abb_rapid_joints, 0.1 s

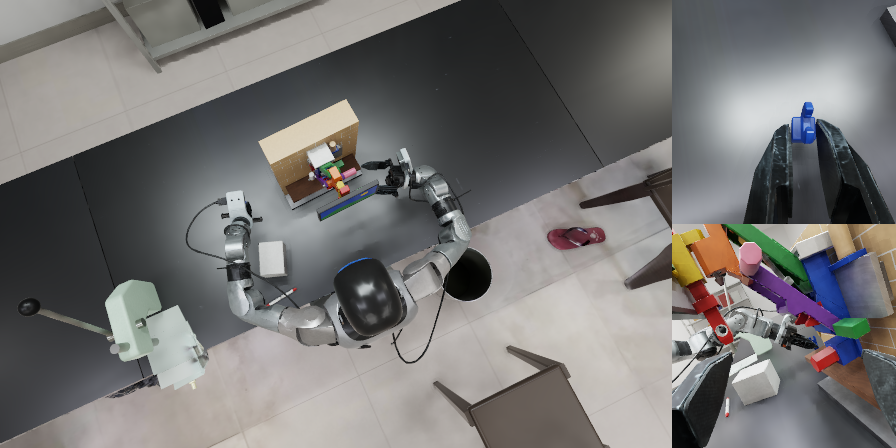R joints -26 -55 12 19 80 16 73, 309 -151 173, 33 91 24, 88 -21 -42, 82. L joints -58 58 -35 18 -67 53 0, 420 202 47, 68 -19 -70, -27 -96 0, 13. Camera 17 69 1189, 20 -8 -98, -41 -91 -1
T_ROB_R: MoveAbsJ [-25.9,-55.0,12.1,18.9,80.1,15.5,72.8], vmax, fine, tool0;
T_ROB_R: g_MoveTo 81.8;
T_ROB_L: MoveAbsJ [-58.1,58.2,-35.4,17.7,-67.2,53.4,0.5], vmax, fine, tool0;
T_ROB_L: g_MoveTo 13.3;

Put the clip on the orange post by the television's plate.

T_ROB_R: MoveAbsJ [-24.7,-46.2,16.7,15.2,78.1,12.4,74.9], vmax, fine, tool0;
T_ROB_R: g_MoveTo 41.6;
T_ROB_L: MoveAbsJ [-55.9,63.0,-31.4,9.8,-73.1,55.2,-1.5], vmax, fine, tool0;
T_ROB_L: g_MoveTo 0.0;
